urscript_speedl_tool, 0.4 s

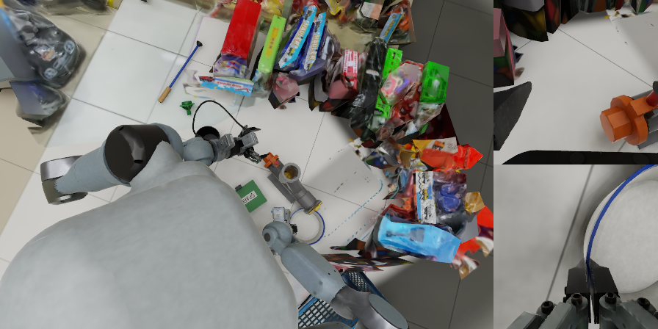R 187 1150 -88, 30 95 1, 95 -30 4, 3. L 73 957 248, 77 57 28, 35 -1 -94, 101. Camera 1191, 0 99 16, 100 0 0

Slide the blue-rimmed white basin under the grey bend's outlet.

speedl(in_tool([0.012, 0.078, 0.023, -0.01, 0.16, -0.52]), a=5) # right
rq_move(255) # right
speedl(in_tool([0.000, 0.000, 0.000, 0.00, 0.00, 0.00]), a=5) # left
rq_move(0) # left
